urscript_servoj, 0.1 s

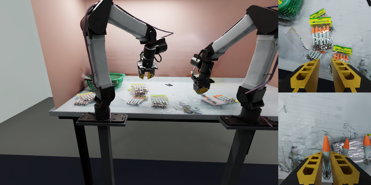R joints 25 87 48 -39 5 15, 265 -203 58, 24 1 -97, 17 -99 3, 15. L joints -50 85 66 -58 -24 -60, 245 124 153, 44 11 -89, 22 -97 0, 27. Camera -519 126 329, 94 4 -33, 5 -100 0
servoj([0.4328, 1.5117, 0.8394, -0.6761, 0.0859, 0.2563]) # right
rq_move(213) # right
servoj([-0.8687, 1.4900, 1.1551, -1.0095, -0.4218, -1.0474]) # left
rq_move(183) # left

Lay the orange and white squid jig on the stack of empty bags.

servoj([0.2785, 1.4359, 0.8029, -0.6905, 0.0235, 0.0581]) # right
rq_move(255) # right
